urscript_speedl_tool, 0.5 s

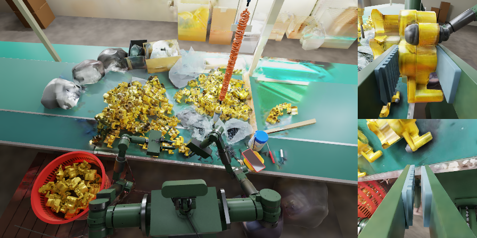R 66 1211 502, -43 90 1, 82 39 -43, 7. L -49 1041 490, 97 24 -5, -3 -12 -99, 34. Camera 1305, -1 84 55, 100 1 0

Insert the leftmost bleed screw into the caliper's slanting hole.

speedl(in_tool([-0.113, -0.052, -0.013, 0.47, -0.59, 1.00]), a=5) # right
rq_move(255) # right
speedl(in_tool([0.000, 0.000, 0.000, 0.00, 0.00, 0.00]), a=5) # left
rq_move(255) # left
